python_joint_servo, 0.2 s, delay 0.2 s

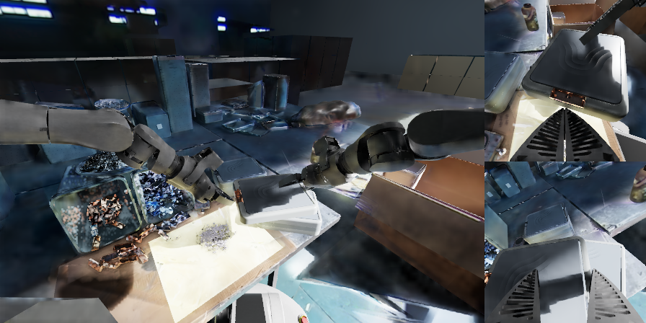R joints 47 -69 -152 -131 127 -6 -31, 308 -157 223, 60 29 -74, 16 -96 -24, 93. L joints -21 67 121 -121 -80 33 -8, 264 63 191, 31 -56 -77, -87 -49 0, 0. Base. Camera -236 24 636, 87 0 -50, 0 -100 0
right.servo_j([0.816, -1.201, -2.655, -2.284, 2.213, -0.101, -0.545])
right.gripper.move(0.093)
left.servo_j([-0.370, 1.164, 2.112, -2.116, -1.389, 0.568, -0.147])
left.gripper.move(0.000)
base.move(0.000, 0.000, 0.000)

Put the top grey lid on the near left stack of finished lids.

right.gripper.move(0.092)
base.move(0.000, 0.005, 0.033)
